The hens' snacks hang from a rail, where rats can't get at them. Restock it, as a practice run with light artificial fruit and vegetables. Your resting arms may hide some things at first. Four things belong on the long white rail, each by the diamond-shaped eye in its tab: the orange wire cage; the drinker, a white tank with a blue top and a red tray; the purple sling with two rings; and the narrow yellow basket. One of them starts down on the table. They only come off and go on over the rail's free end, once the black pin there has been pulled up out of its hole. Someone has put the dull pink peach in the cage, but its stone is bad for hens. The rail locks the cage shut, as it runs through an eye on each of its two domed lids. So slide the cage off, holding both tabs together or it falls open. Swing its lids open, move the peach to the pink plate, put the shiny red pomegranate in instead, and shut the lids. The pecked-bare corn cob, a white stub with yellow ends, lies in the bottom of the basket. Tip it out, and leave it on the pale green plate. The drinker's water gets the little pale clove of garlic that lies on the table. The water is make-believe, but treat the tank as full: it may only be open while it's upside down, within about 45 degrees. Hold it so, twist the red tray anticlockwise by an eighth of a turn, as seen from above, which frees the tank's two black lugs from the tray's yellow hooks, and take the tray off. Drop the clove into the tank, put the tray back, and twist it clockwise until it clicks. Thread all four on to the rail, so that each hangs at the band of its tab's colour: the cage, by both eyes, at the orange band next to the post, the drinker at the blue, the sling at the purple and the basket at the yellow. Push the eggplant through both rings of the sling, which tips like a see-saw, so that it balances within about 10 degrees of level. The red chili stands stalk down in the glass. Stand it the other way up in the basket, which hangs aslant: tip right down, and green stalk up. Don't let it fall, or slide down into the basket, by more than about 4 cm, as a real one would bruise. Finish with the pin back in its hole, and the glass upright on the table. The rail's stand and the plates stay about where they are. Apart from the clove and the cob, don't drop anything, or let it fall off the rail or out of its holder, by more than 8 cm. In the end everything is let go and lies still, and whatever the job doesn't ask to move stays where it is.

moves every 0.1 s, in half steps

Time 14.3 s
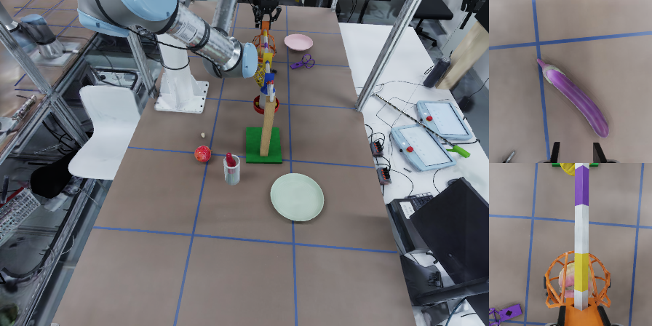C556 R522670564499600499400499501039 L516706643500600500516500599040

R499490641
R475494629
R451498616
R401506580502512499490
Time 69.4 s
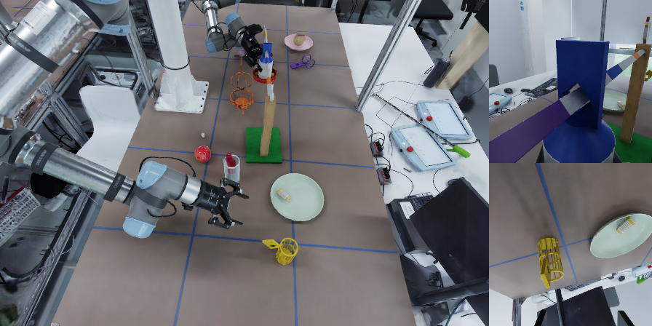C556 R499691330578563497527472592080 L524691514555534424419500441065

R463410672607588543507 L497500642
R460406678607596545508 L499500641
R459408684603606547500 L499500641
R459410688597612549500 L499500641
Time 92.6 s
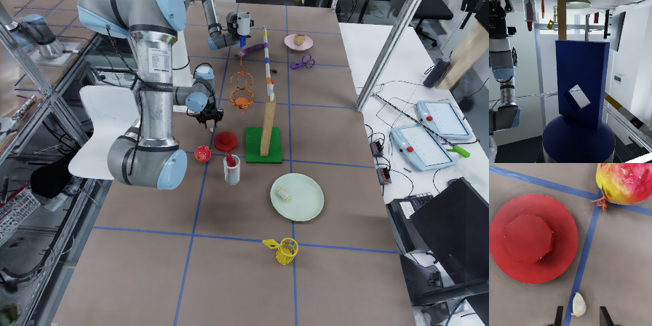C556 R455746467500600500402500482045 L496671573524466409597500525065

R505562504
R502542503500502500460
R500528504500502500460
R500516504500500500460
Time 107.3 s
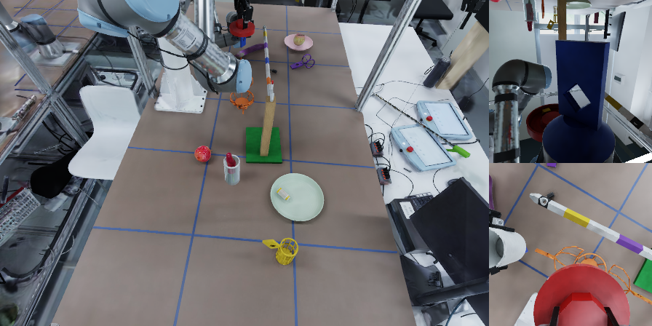C556 R494652541499600502548502412053 L496671573524466409597500525065

R514478721503424498490
R508500715503426498490
R503512680503438498490
R501516649502450499490
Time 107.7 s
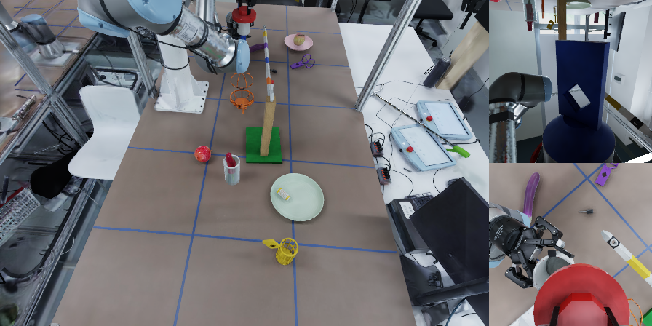C556 R496651566499600503572503430053 L496671573524466409597500525065

R499512599502466499490
R499508561500480500490
R499502533500488500490
R499500517
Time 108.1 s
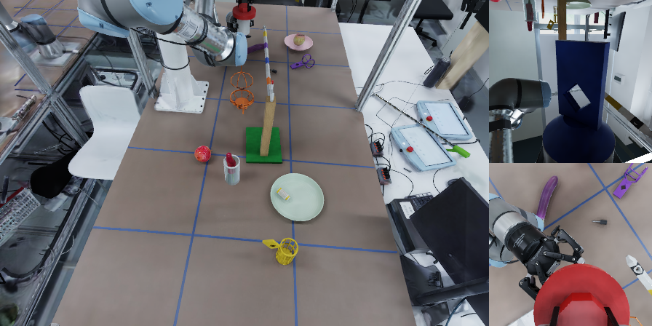C556 R496652575499600503579503439053 L496671573524466409597500525065

R498498508
R498498504
hold
hold
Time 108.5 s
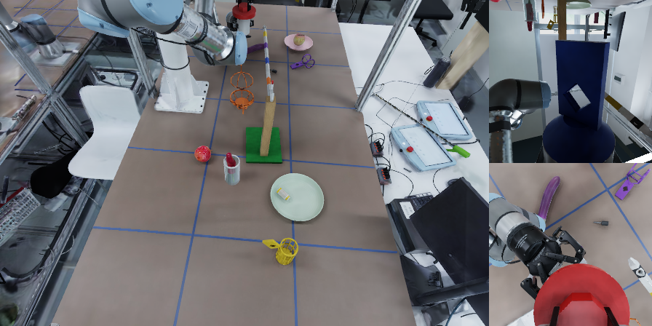C556 R496652576499600503580503440053 L496671573524466409597500525065

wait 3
R501510497
R502522496500502500490
R502528496
R502534496
R502534496
R501532497
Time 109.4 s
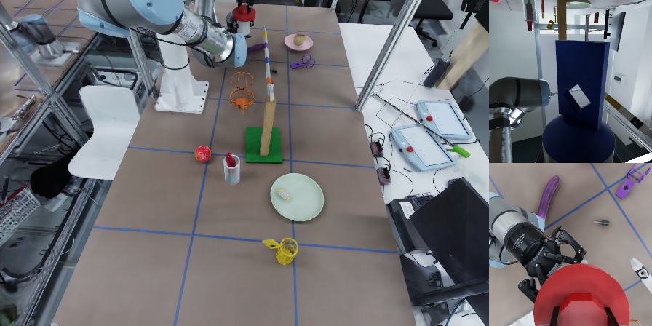C556 R496655576499600503579503439053 L496671573524466409597500525065

R502530499
R500530500
R501526497
R501522495
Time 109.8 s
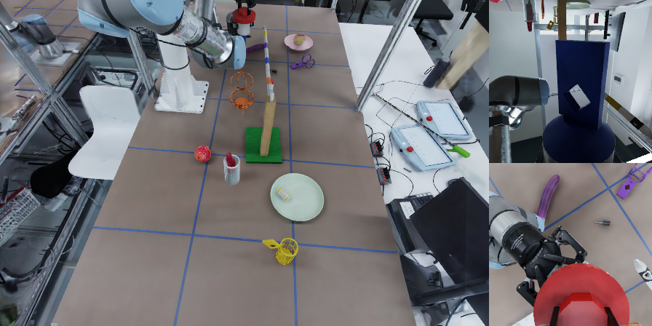C556 R496658576499600504580503439053 L496671573524467409597500525065

R501512497
R502504499
hold
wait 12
R501502497503512501490
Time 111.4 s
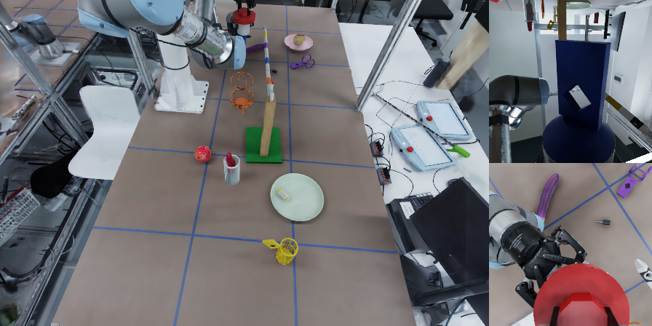C556 R496658576499600503579503439053 L496671573524466409597500525065

R502504496503524501490
R502504496503534501490
R501504495504542502490
R501504495501546502490
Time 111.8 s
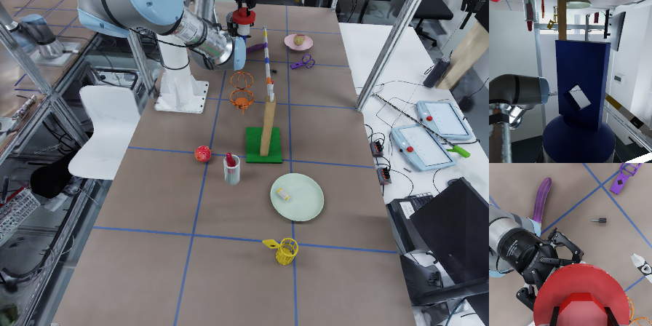C556 R496658576499600504573504432053 L496671573524466409597500525065

R501504495501548502490
R502504496499550503490
R502504496499550503490
R502504496499552503490
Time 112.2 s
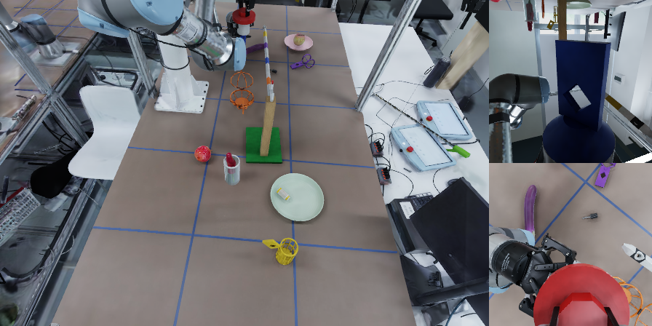C556 R496658576499600505555505417053 L496671573524466409597500525065

R502504496499552503490
R502504496499552503490
R502504496499550503490
R501504497499550503490
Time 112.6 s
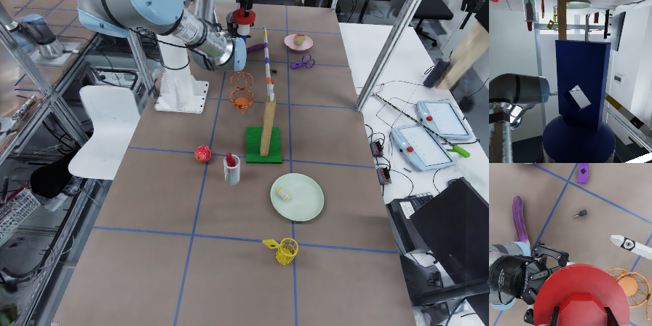C556 R496658576499600505536505407053 L496671573524466409597500525065

R501504497499550503490
R501504497499550503490
R501504495499552503490
R501504495499548503490
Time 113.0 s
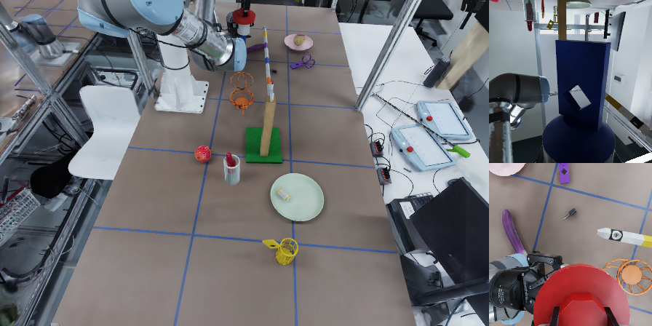C556 R496658576499600505516505401053 L496671573524466409597500525065

R501504495498546501490
R501502497498534501490
R501502497498522501490
R501502497500510500490
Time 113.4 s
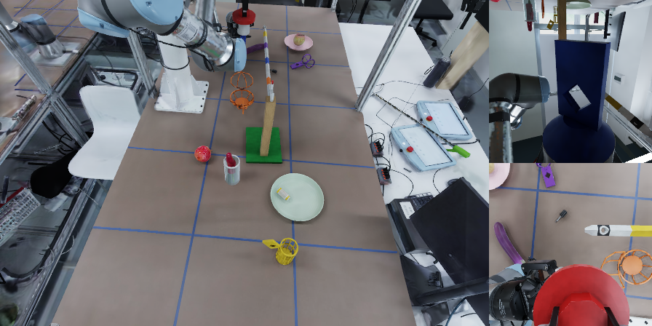C556 R496658576499600505501505400054 L496671573524466409597500525065

R499500498500500500490
hold
hold
hold
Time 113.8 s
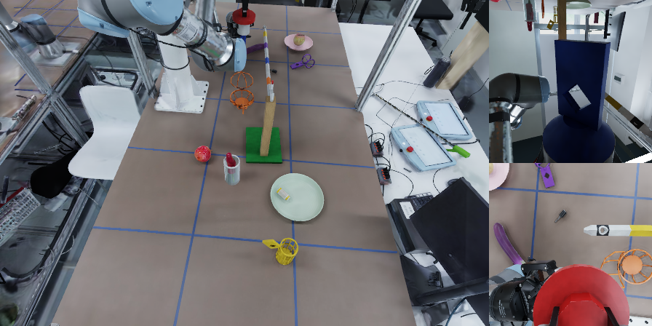C556 R496658576499600505501505400054 L496671573524466409597500525065

hold
hold
R500500500500500500534
R500500500500500500534
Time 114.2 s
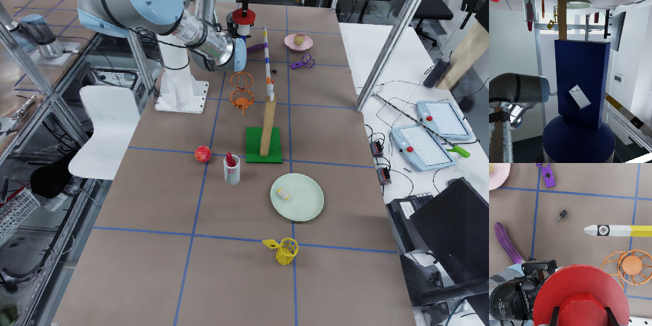C556 R496658576499600505502505400054 L496671573524466409597500525065

R500500500500500500534
R500500500500500500534
R500474500500500500532
R500448500500500500514
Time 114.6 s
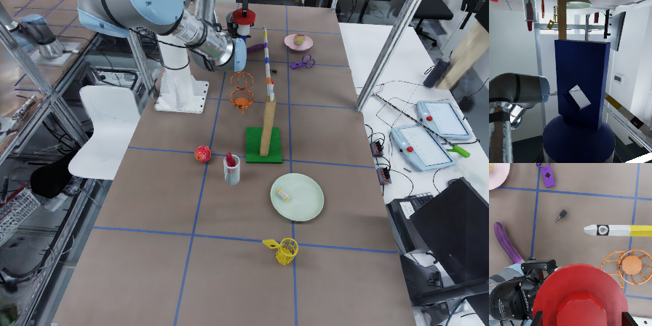C556 R496658575499600504502504400087 L496671573524466409597500525065

R501430460
R501416420
R500438365
R499460323
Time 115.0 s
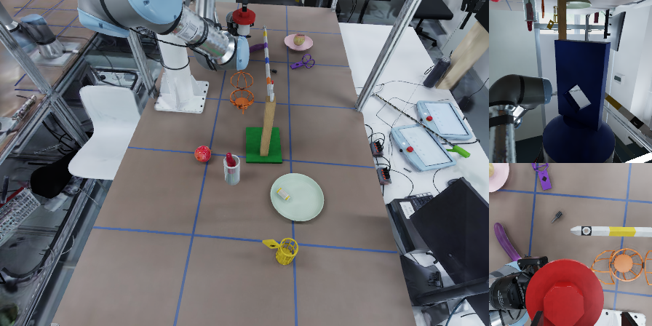C556 R495649567499600505502505400087 L496671573524466409597500525065

R494496293
R491518279
R486542275 L506502517499502510490
R480558274 L510506536500506519490
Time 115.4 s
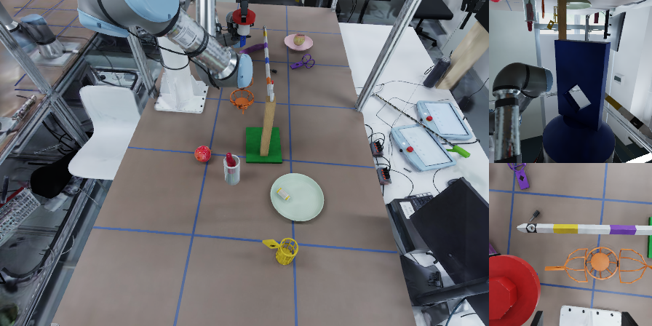C556 R494651542499600505502505400087 L496671573524467409597501525065

R477570276500504500500 L515508552498512548490
R473578278500508500500 L518508564498518574490
R467586282498528501500 L518510573496522598490
R460592286498550501500 L521510578496522614490
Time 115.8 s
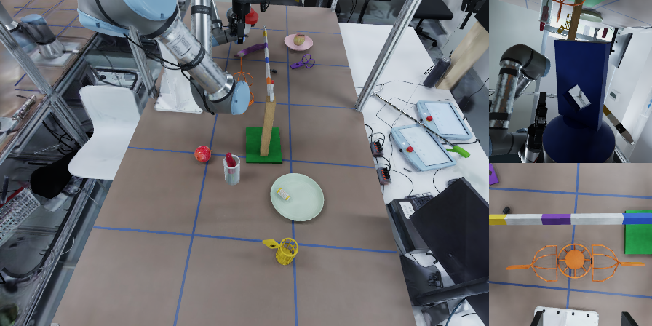C556 R491660515499600504497504400087 L498672581526473407594527519065

R446598294497572502500 L521512581494520625490
R435604299497590502500 L522512583492518631490
R421608307497600502500 L520512584489512633490
R410614316498604504500 L521512585487508634490
